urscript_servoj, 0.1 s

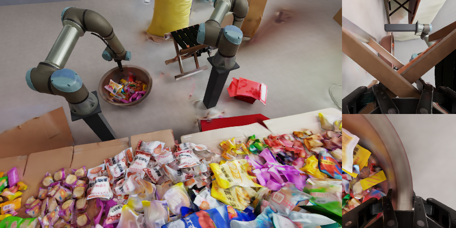R joints 235 -11 78 -157 -91 58, -624 -189 -374, 0 0 -100, -100 3 0, 41. L joints -136 -1 70 -70 -47 -88, -486 500 -285, 3 -100 0, -1 0 100, 68. Camera 707 -215 833, -48 20 -86, 38 93 0
servoj([4.1032, -0.1888, 1.3577, -2.7434, -1.5826, 1.0070]) # right
rq_move(134) # right
servoj([-2.3653, -0.0164, 1.2167, -1.2208, -0.8227, -1.5349]) # left
rq_move(57) # left

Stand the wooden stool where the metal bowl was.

rq_move(255) # right
servoj([-2.3653, -0.0449, 1.2444, -1.2192, -0.8227, -1.5339]) # left
rq_move(171) # left
